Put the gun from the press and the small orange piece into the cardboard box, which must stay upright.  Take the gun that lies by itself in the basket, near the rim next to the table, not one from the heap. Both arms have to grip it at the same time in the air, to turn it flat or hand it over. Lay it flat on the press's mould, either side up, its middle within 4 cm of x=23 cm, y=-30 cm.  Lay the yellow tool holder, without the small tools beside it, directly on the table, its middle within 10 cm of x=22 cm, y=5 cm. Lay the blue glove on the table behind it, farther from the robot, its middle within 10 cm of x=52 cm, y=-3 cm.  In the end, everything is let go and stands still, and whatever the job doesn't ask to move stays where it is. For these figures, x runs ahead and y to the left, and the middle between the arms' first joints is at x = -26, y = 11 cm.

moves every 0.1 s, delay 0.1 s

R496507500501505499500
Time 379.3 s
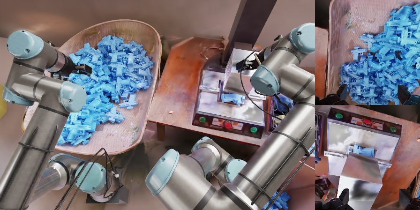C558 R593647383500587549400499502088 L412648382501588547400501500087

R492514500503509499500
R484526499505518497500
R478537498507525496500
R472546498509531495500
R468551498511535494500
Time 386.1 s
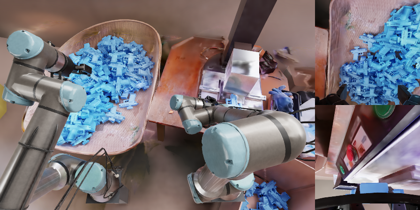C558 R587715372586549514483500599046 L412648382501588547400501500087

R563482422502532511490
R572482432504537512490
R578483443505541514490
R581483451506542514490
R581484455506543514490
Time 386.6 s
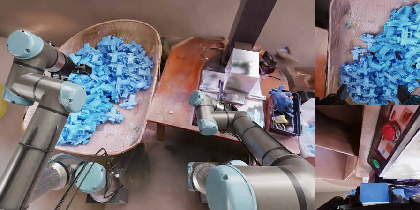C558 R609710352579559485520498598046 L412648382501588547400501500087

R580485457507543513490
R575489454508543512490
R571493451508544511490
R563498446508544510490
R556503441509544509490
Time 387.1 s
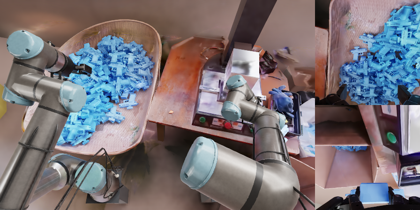C558 R632706339557571458561497579046 L412648382501588547400501500087

R547509436509545507490
R540514431509545505490
R532519427509545504490
R527523423508545503490
R522525421508545502490
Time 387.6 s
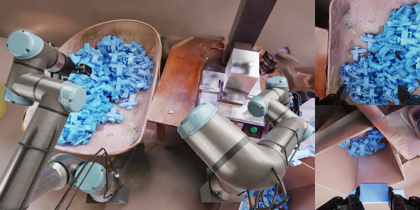C558 R646710319529578445591497542046 L412648382501588547400501500087

R520527419508545501490
R518528419508545501490
R517529419508545501490
R516534421507546501490
R514539424507546501490
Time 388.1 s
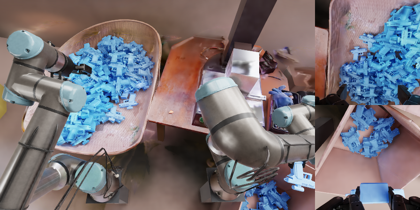C558 R653719295500583444600497496046 L412648382501588547400501500087

R512549431505546501490
R508559436503546501490
R503574447501545502490
R499586455499544503490
R495596465497541503490
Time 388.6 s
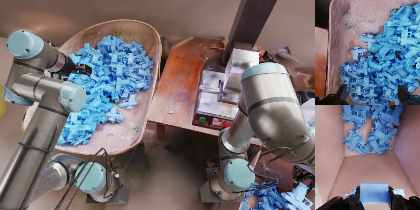C558 R656736276474585454587500450046 L412648382501588547400501500087

R492603473496538504490
R491607480496533504490
R492610485496528503490
R493611490497521502490
R495612493498515502490
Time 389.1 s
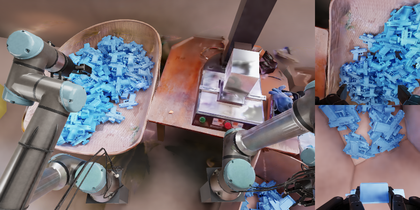C558 R654768269456582464564500423046 L412648382501588547400501500087

R496612496498509501490
R497612498499505501490
R498612500499503500490
R498611500
R498602500
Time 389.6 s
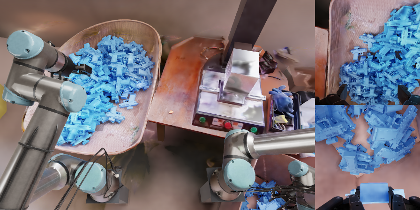C558 R654801268452581466558500418046 L412648382501588547400501500087

R498592500
R498574501
R499559501
R499544501
R500535500
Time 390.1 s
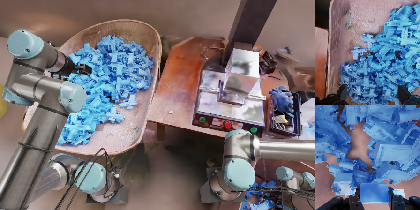C558 R653825268452581466557500418046 L412648382501588547400501500087

R500523500
R500515500
R501508500500500500522
R501503500500500500522
R501501500500500500522
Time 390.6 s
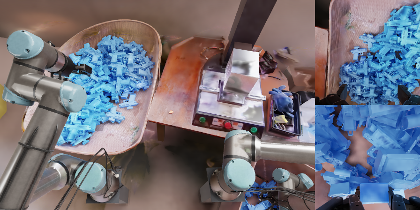C558 R653831268452581466557500418046 L412648382501588547400501500087

R501500500500500500522
R500500500500500500519
hold
hold
hold
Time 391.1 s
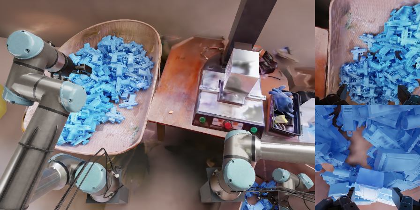C558 R653831268452581466557500418068 L412648382501588547400501500087

R504490503
R508479505
R514458509501499499500
R518440511
R515421510503495497500
R511407508505492495500
R506396506506489494508
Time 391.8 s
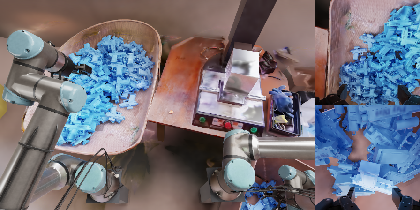C558 R657815271454582466559500419068 L412648382501588547400501500087

R503391504507487493508
R501388503508486492511
R499387502508486492511
R498386501508486492508
R498386501508486491506
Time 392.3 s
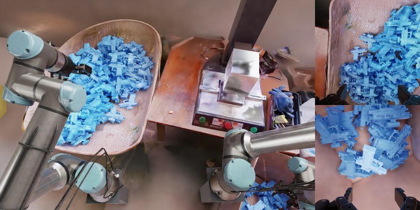C558 R659781272464588468569502428078 L412648382501588547400501500087

R498386502508485491507
R498386503508485491507
R500387510509484492506
R502388517509482492505
R506390528510480492500
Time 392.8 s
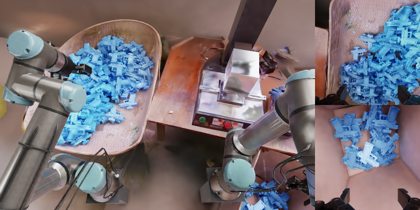C558 R659747273477593472580501440085 L412648382501588547400501500087

R509392537511479493500
R512396547512478493500
R513399554512477493500
R515407566512477494500
R516415575512477494500
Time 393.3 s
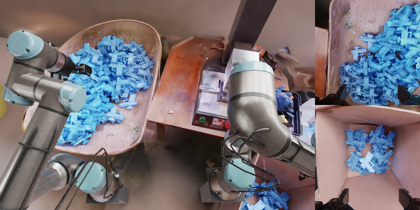C558 R662716286489597479591502459087 L412648382501588547400501500087

R517430587511478495500
R518443596510480496500
R518461603509482497500
R518475608508485498500
R517487612507486498500
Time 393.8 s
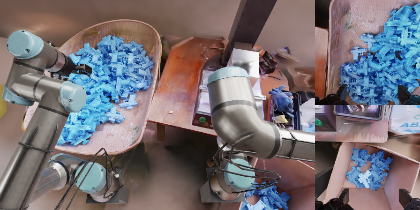C558 R667698313497599489598501480087 L412648382501588547400501500087

R517494614507487499500
R517498615506488499500
R517500615506488499500
R517502615506489499500
R516504615506489499500
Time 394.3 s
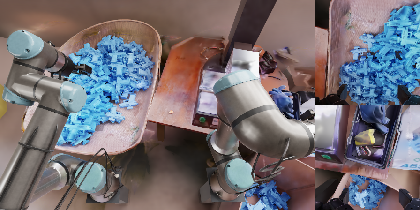C558 R672697347499600495600501493087 L412648382501588547400501500087

R515510614505491499500
R515515614504492499500
R512521604503495500500
R510524594502497500500
R507522574
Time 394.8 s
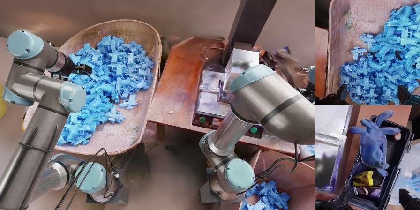C558 R676701380500600500600500501087 L412648382501588547400501500087

R505519557
R503513537
R502508522
R501504512
R501502506
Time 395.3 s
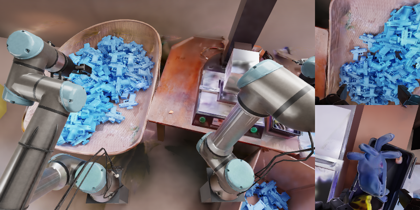C558 R676705394499600500600501501087 L412648382501588547400501500087

R500501503
hold
hold
R500499498
R500499498
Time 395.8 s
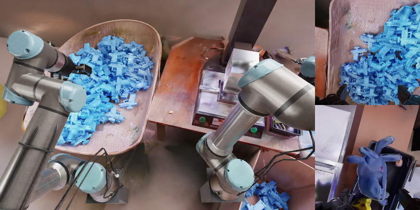C558 R677706395499600500600501501087 L412648382501588547400501500087

R500499498
R500499498
R500499498
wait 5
R500510500
R501520500
R502532501
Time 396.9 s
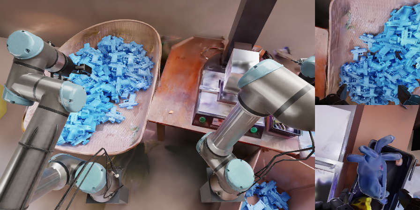C558 R676706394500600500600500501087 L412648382501588547400501500087

R502541501499499500500
R502544500
R501545500
R501544500
R500543500
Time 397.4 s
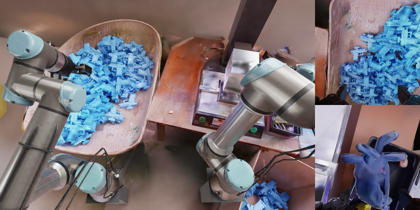C558 R677718394500600500600500502087 L412648382501588547400501500087

R500538500
R500534500
R500524500
R500516500
R500510500500500500460
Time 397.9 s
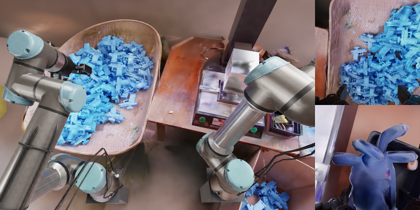C558 R677727394500600500600500502087 L412648382501588547400501500087

R500506501500500500460
R500504501500500500460
R500502501
R500501500500500500460
R499500500500500500460
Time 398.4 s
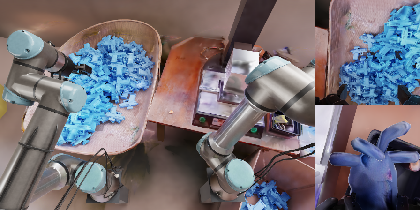C558 R677729394500600500600500502047 L412648382501588547400501500087

R499500500500500500460
R499499500500500500460
R499499500500500500460
R500499500500500500460
R500499500500500500461
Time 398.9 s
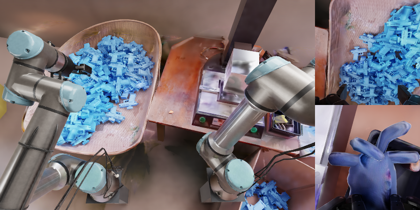C558 R677729395500600500600500502040 L412648382501588547400501500087

R500499500500500500461
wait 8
R500488500
R500476500
R500456500
R500440500
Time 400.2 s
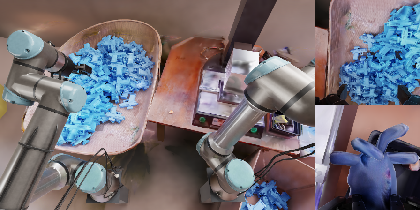C558 R677726394500600500600500502039 L412648382501588547400501500087

R492430490500496500490
R484424480500493500490
R467438460500485500490
R453453443500479500490
R441470430500474500490
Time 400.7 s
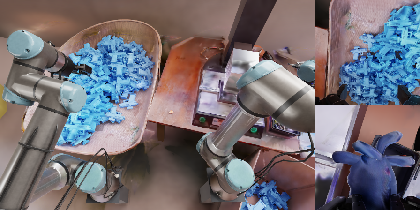C558 R672705389500600500599500510039 L412648382501588547400501500087

R433483421500471500490
R426491420500469500490
R421496421500468500490
R413499430500467500490
R407500439500466500490
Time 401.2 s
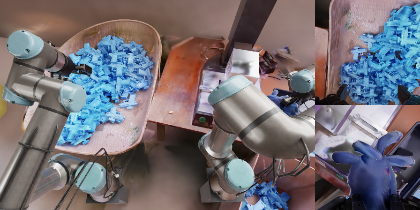C558 R651700365500600500591500540039 L412648382501588547400501500087

R400502454500466500490
R396503466500467500490
R392505481500468500490
R390506494500469500490
R389507505500470500490
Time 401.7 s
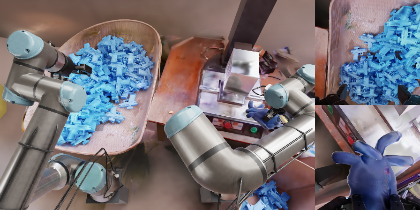C558 R621700353500600500572500569039 L412648382501588547400501500087

R389507513500471500490
R391507522500472500490
R393508530500472500490
R398509542500473500490
R403510552500474500490
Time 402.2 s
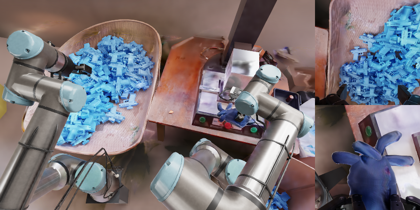C558 R588702358500600500548500587039 L412648382501588547400501500087

R412511565500476500490
R419512575500477500490
R431513585500480500490
R440514593500482500490
R451515600500484500490
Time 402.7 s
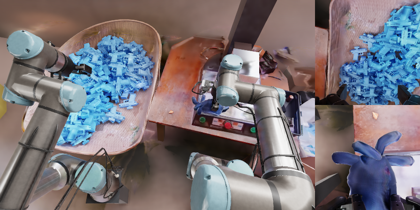C558 R563705379500600500526500597039 L412648382501588547400501500087

R460515605500486500490
R466516608500487500490
R470516610500488500490
R472517610500488500490
R473517610500488500490
